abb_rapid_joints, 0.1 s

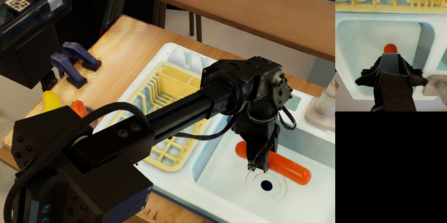R joints -15 20 -5 -10 68 -104, 371 -132 80, 1 -20 -98, 100 4 0, 24. Camera 33 -166 597, 52 30 -80, 50 -87 0
MoveAbsJ [-15.1,20.0,-4.9,-10.2,68.1,-104.5], vmax, fine, tool0;
g_MoveTo 24.0;

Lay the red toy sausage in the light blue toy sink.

MoveAbsJ [-15.6,22.5,-2.7,-10.2,63.8,-103.1], vmax, fine, tool0;
g_MoveTo 0.5;
